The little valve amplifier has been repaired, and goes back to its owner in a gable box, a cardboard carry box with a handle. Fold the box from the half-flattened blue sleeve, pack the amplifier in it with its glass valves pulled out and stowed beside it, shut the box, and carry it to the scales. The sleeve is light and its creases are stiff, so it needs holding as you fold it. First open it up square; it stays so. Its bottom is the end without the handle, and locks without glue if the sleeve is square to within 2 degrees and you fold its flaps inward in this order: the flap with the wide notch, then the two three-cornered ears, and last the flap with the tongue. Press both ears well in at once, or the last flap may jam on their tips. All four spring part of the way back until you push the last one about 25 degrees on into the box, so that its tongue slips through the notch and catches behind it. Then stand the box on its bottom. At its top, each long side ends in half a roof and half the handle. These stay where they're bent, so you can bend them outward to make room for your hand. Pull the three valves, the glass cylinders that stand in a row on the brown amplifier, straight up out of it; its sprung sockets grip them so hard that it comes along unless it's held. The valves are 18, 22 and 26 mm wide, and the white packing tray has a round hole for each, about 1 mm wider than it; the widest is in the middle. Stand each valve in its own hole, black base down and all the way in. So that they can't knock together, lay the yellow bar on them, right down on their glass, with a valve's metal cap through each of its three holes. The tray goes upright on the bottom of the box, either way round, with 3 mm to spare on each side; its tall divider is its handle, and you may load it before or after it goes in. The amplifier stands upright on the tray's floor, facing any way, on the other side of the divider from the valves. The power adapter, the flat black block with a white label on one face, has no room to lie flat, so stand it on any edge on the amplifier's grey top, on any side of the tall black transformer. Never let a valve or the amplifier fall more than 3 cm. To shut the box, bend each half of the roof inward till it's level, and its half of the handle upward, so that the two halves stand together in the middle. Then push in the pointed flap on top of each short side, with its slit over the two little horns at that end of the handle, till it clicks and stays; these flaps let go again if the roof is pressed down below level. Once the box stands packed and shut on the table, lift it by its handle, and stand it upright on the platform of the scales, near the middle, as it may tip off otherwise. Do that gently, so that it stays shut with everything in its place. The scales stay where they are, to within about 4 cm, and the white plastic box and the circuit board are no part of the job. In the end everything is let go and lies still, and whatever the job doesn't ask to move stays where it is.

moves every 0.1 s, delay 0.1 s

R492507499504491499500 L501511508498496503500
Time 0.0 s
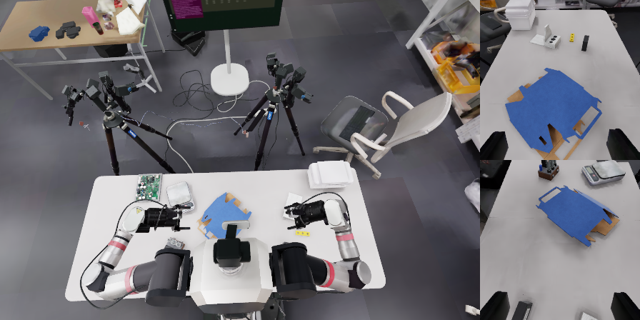C565 R554790304427568493493503600088e603747245 L432788305585551507508501400088e369736240

R485514497508482497500 L502523516497493507500
R475522496512473495500e504496525 L503537526495488511500
R469527495515466495500e503496532 L504547533494485514500
R468529494516463494494 L505550535494484514500
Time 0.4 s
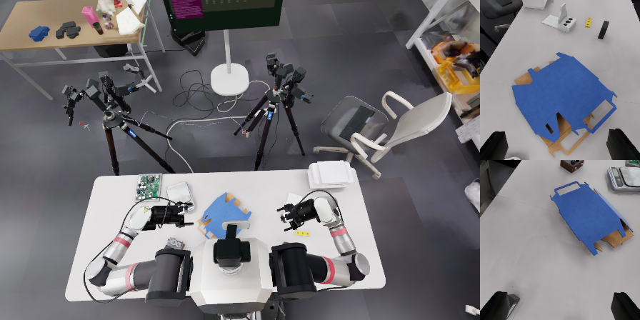C565 R546797303434573482463490592088e603748252 L432799313577562515522496403088e370738245

R467529495516463494494 L506550536493484514500
R465529495516463495494e489507538 L506551536493484515500
R466529496516463495500e488505539 L506550537494485515500
R469529496516463494500 L506550536494485514500
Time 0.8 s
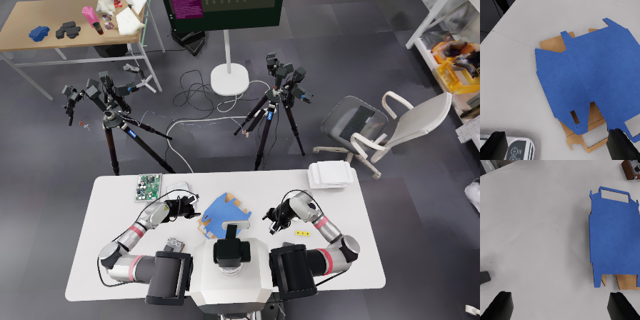C565 R533810300454583469420476555081e598752266 L433821328556579524547493412088e375746259

R466528496516463495500 L506550537494484515500
R466528495516463495500 L506550536493484515500
R466528495516463495500e473508535 L507548536493485514500
R466528496517463495493e470505537 L505538528494488511500
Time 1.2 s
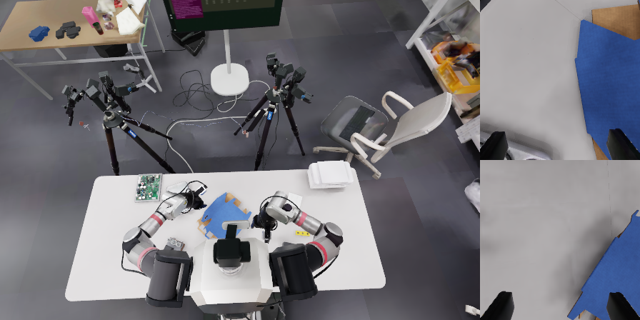C565 R520822298477593472403476500080e587758278 L434842343532591525568497427088e390757273

R468529497517463494493 L504528520496491508500
R467529496516463494494 L500515510498496505500
R467529496516463494500 L501504502
R473523497513471495500e465500524
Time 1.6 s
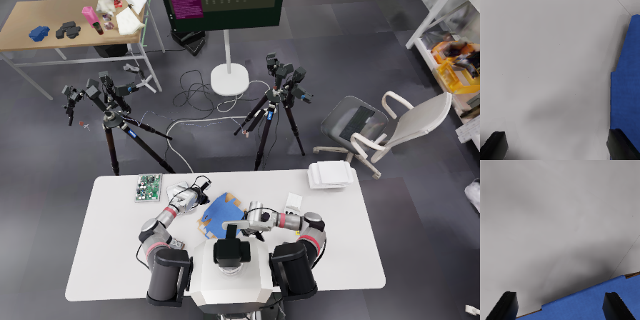C565 R506835296495599489418490444072e573762289 L436852350521595523576500435088e403761283

R480517497509478497500e472494524
R491509501505488498500
R497502500502497499500
hold
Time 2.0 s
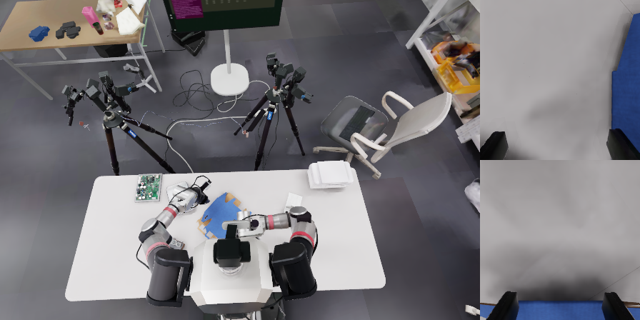C565 R500841294500600500435500424072e562762295 L435852350520595523576500434088e403761283

hold
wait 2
R498510501 L502510499
R497520503 L503520497
R497519502 L505519496
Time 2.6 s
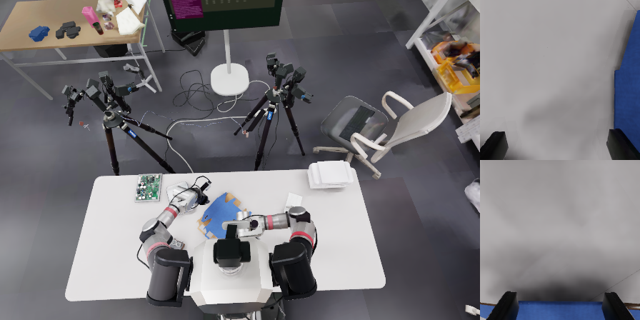C565 R499843295500600501435501424072e561763295 L435855350520595523575500434088e404762283

R497514502e492497507 L505513497
R496506499499502500500e493495509 L506506498500501499500
R495499498500503500500 L506502498500503500500
R493496492500504500500 L507500499500504500500
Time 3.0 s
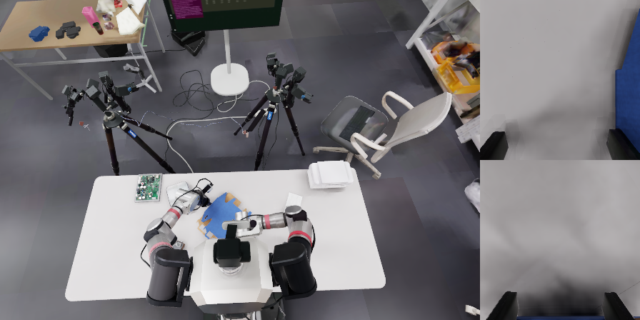C565 R497848295500600500433500426072e558763296 L437859348520595523575500433088e408764283

R493496489500505500500 L509500499500506500500
R491495487499507501500e493498504 L511500499500507499500
R490494487499508501500e491496507 L512501497500508499500
R488493489500508500500 L513501496500508500500
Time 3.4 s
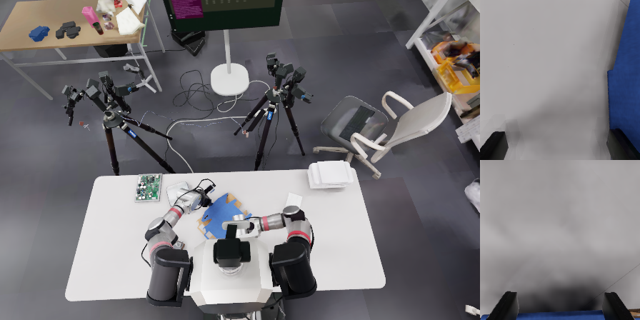C565 R494846291500600500426500432072e556763296 L440859349522595521568500427088e409764284

R487493488500508500500 L515501495499509500500
R486493488500509501500 L517502493499510500500
R486493488500510501500e485498506 L518502492499510500500
R485494490501511500500e482495509 L519503490499511499500
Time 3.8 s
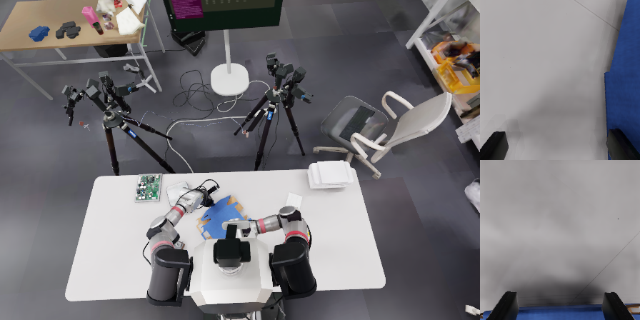C565 R490843285500600499418500443072e551764296 L446859348525595519558501418087e411764286

R486494491501510500500 L517501493499511499500
R487495491500510500500 L517500492498511499500
R487495491499510500500e484496505 L519499491497511499500
R487496493500511500500e483493509 L518498490495510498500
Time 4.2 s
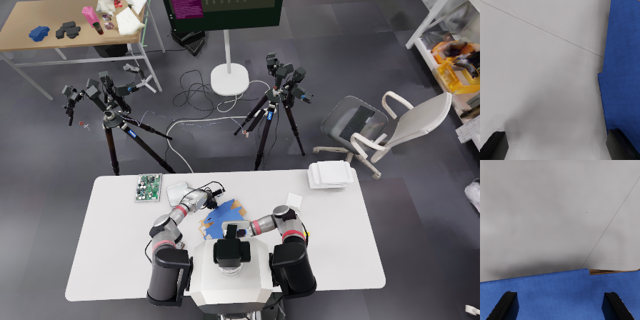C565 R484841281500600500410500457072e545764297 L453859345528595512543499410087e415764287

R489497496501510500500 L518497490494510498500
R490498495500509500500 L517497492494509498500
R491498496499509500500e487494505 L517496492494509498500
R492498497499509500500e486491509 L515496493495508498500
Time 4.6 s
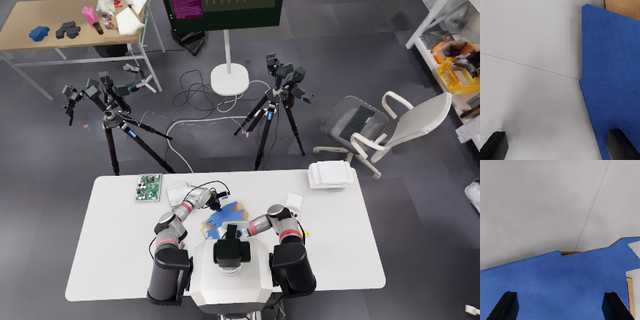C565 R479839279500600500404500471072e540763298 L460858340532595499529490405087e420763291

R493498500501507500500 L514497494496508498500
R494499498500507500500 L513498495497507499500
R495500498500507500500e490492506 L512498496499506500500
R496500499500505500500e489489509 L509499497500505500500
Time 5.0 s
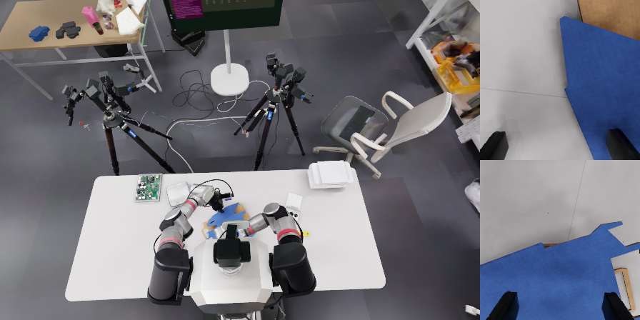C565 R477839277500600500402500482072e536761299 L465857338533594491518484403087e427762293

R497500501501503500500 L507500497500504500500
L505500499
Re497497502
R505493498500497500500e500490508 L499492504501504500500
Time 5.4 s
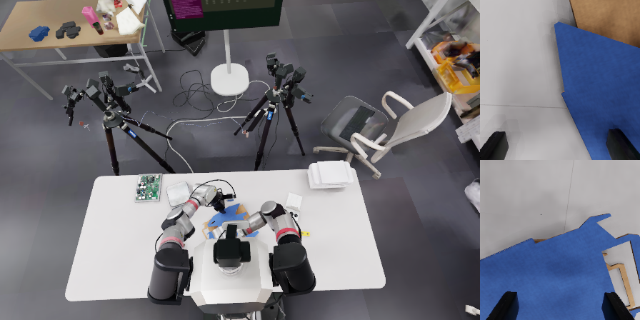C565 R476839277500600500401500486072e533758302 L468857337532594490514484402087e428761294

R508485498501494501500 L497483508502508501500
R521482507503483504500 L493472504505519502486
R532481515506472507500 L491465496507529502486
R536488522507467508500e544468520 L489460490508535503478
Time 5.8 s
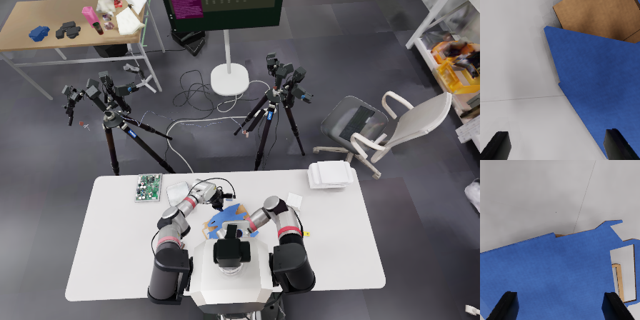C565 R481833279495600503405496468072e539752307 L465848338528595487494489401079e422759295

R534495522507464508500e548471512 L489457489509538504485
R532499526508464508500 L492464483509539504482
R529500525508464509500 L495471477509538503489e474477507
R522502529508464509495e544477496 L501484463509538503489e479481505
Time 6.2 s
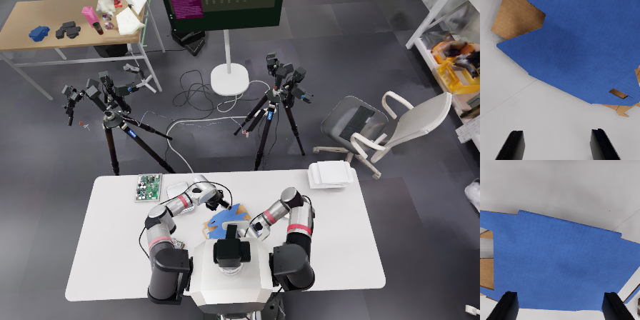C565 R494830289478597506437491423072e557740312 L461833332515598488443498418055e409753296

R516503531507464508495e535480494 L504494454509538504494
R510504534507466509493 L507501447508538504493
R508503537508466509495 L507502446508538504495
R507503530507472506495 L506502455506530503495e503495505
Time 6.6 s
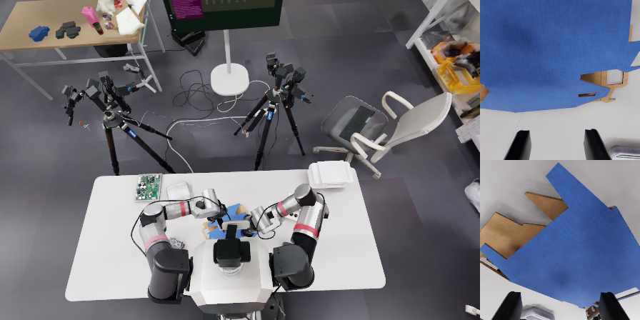C565 R499832301463593499489494401064e568730313 L464831313503600496408501460044e403749296

R505502524505480505500 L506502466504523502500e506493508
R502501511502491503500 L503500485503512501500
R502500507 L502499494500504500500
L500499501
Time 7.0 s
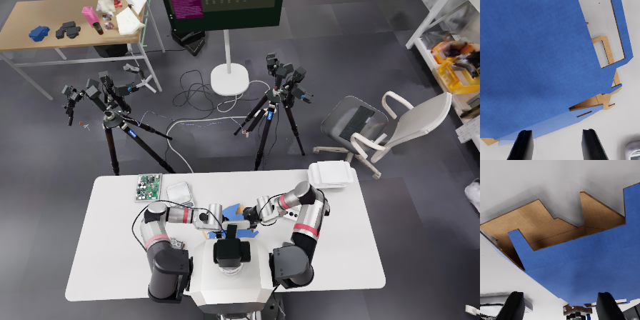C565 R500832309458591495514500401061e568726314 L466831301500600500401500486041e405748297

hold
hold
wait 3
R500503489497509496500 L500503510499489498505
R500505478495518492500 L498505518498478496505
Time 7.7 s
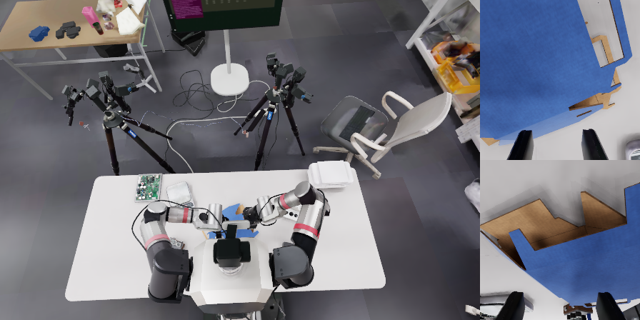C565 R500832308459591495511500401061e568728313 L466831302501600500401501484042e404748297

R498508463493527488500e514547476 L494508528497466495514
R497509457492533485500e503554474 L494510533497459494511
R495509451491536485506 L494511536497457493516
R496509452492536485506 L494511535496457493511
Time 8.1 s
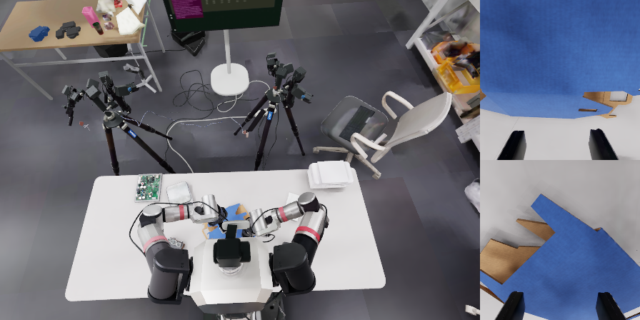C565 R502836294478598500467493406062e571744305 L464834314510600499422507438057e401750294

R496510452491535485506 L493510536496457493516
R497510453491535485500 L495510536496457493511
R497508463493528488500 L494512535496457493516
R498506471494520491500 L494513534496457492511
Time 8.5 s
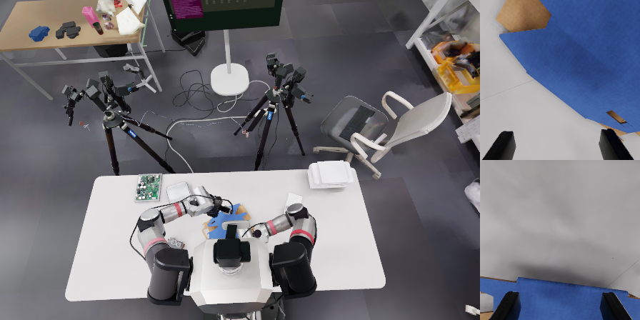C565 R502840275500600495423497436068e561760298 L461839329520598504476509403076e401754290

R499503486497510495500e484500506 L493523529496457492510
R499500495499503499500e487490516 L492531525496457493505
R500499503 L492532516496466495500
L493529511497474496500
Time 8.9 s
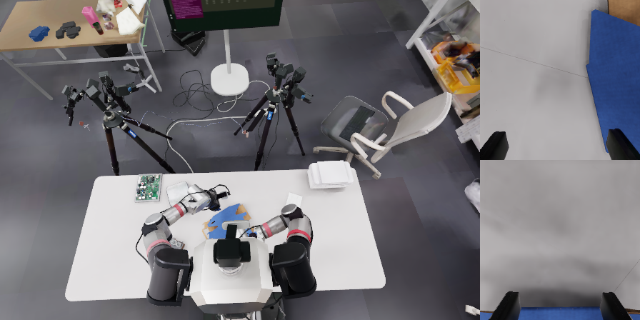C565 R502842269505599491415500448069e556762298 L458848341526596513537503407087e406760287

L496517504498486498500
Re494496506 L498506500499496500500
Re494496506
hold
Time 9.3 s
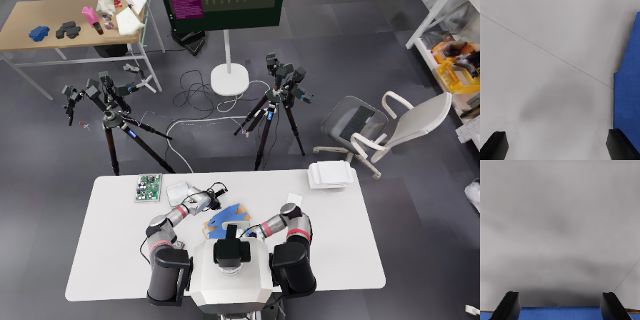C565 R502841270505599491415500448069e555761299 L457854343526595516553500415087e409763286

hold
hold
R499509500 L500508498
R499518501 L501516497
R500523502 L502515495
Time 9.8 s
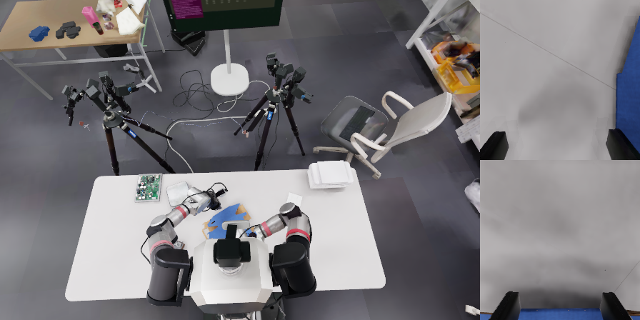C565 R501844270505599491415499447069e555761299 L457856343526595516553500415087e410763286

R499523501500500499500 L502510494
R499516501 L501505496
R499509502 L500502498
R497503502 L500501498501501500500
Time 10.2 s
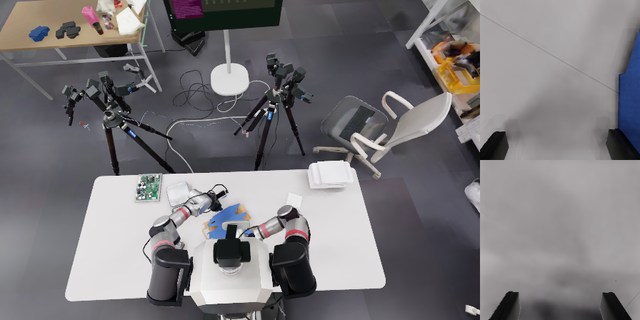C565 R501851271506599491415500447069e553763297 L458859342526595516553500415087e413765285

R495499501500502500500 L502501497501502500500
R492496501500503500500 L503501497500503500500
R491495500500504500500 L503501499500504500500
R490494500500505500500 L504500499500505500500
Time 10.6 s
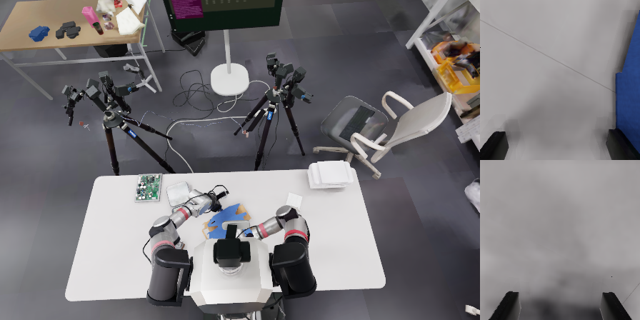C565 R498851271505599491414500450069e551764296 L458859341526595516551501414087e413765285

R489493500500505500500 L504500499500505500500
R487493500501505500500 L505501498499506500500
R486493501501506500500e487496506 L506501497499506500500
R486493503502506501500e487494508 L506501497499506500500
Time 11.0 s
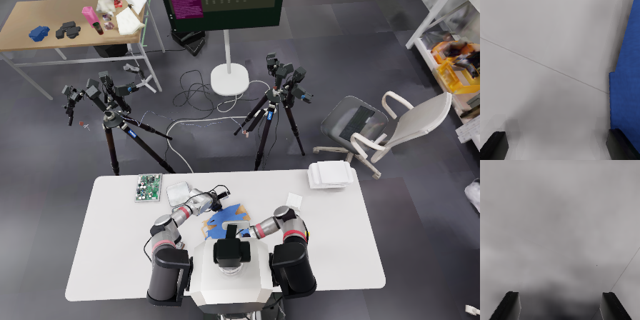C565 R494848270505599490410500456069e548764296 L460859342528595514544501410087e414764287

R487494506503505501500 L505502496499506500500
R489495505502505501500 L505502495499505500500
R489496505502505501500 L505502495499504500500
R494498505502503500500e493495505 L503502495
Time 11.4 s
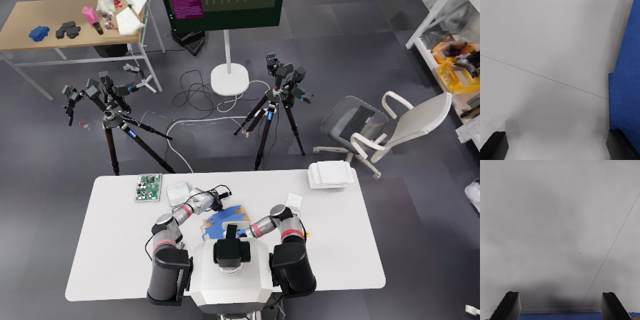C565 R489845270503600492407500463069e544763298 L462859342529595512537501407087e416764288

R498500503e495495506 L501502495
R501501503 L500502496
R501501503 L500502496
R501500503 L500502496
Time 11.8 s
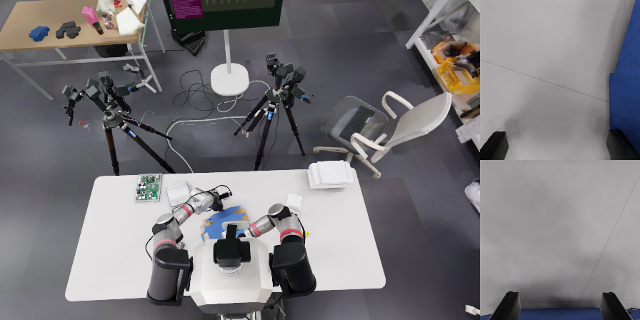C565 R487845270503600493406500465069e542762298 L462859342529595512536501407087e416764288

R500500503 L500502496
R501501502 L500502497
L500502497
L500501498
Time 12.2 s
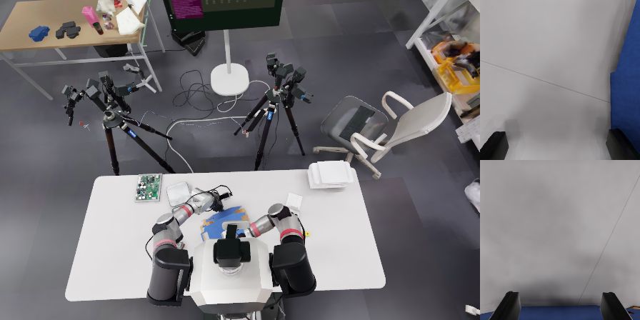C565 R487845271503600493406500465069e542762299 L462859341529595511536500407087e416764288

hold
hold
hold
R496498501500501500500 L501500500500502500500
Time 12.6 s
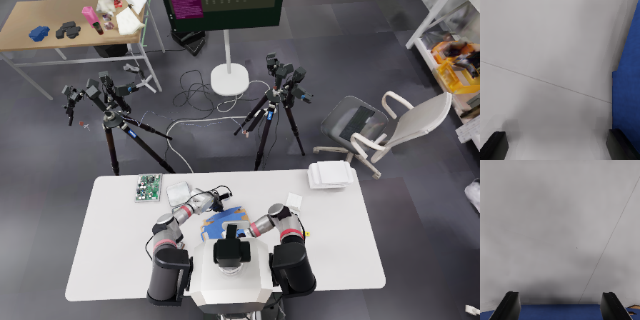C565 R488845271503600493406500465069e542762299 L462859341529595511536500407087e416764288

R493497502501503501500 L503500499500504500500
R488496504502505501500 L505499498498505499500
R487495504502506501500e487496504 L507497497496506499500
R486495504502506501500e486494505 L507495498495506498500
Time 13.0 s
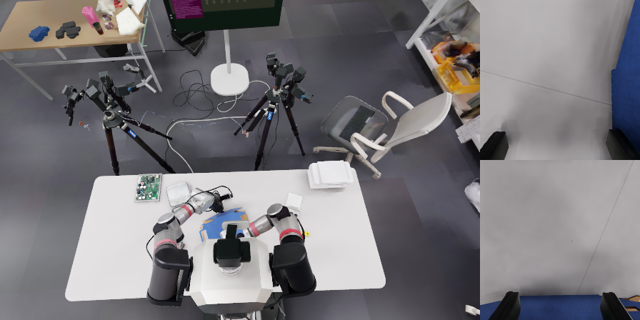C565 R485844272502600495404500471069e540762299 L463860339530595507530497405087e418764289

R487497506502505500500 L508494499494506498500
R488498505502505500500 L506495500494505498500
R489497506502506501500 L507495500495505498500
R490498506502505501500 L505496501496505499500
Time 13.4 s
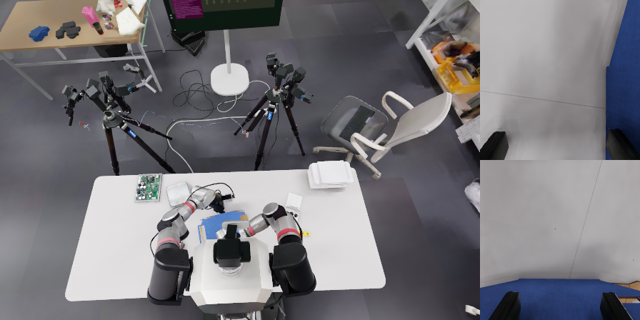C565 R480843275501600498402500479069e535761300 L466858337532594495521488403087e423762292

R491498505502505500500e488493505 L506496502498505499500
R492499504501504500500e488492506 L505497503500504500500
R494499504500502500500 L504497503500503500500
R497500501 L503498503
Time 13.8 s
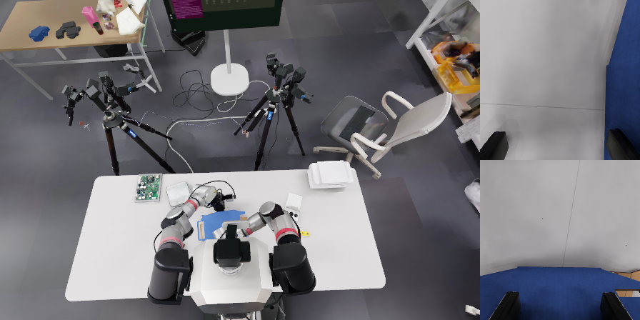C565 R476843277500600500401500485069e532759301 L468858337532594490515484402087e428761294

R498499499 L502498503
R501489496500499501500 L500490507502504500500
R504479494500497501500 L498482511503508500500
R512471501502488503500e511477520 L493470506505519501486
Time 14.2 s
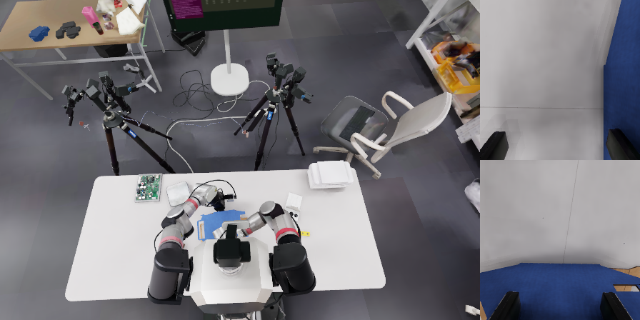C565 R477840277500600500401500485069e533757302 L468856337531594488510484402087e427760295

R521467508504480505500e520467527 L490463498508529502486
R530480517506470507500 L488458494509535503478
R533493521507464508500 L488456492509538504485
R536499524508462508500 L492461487510539503482
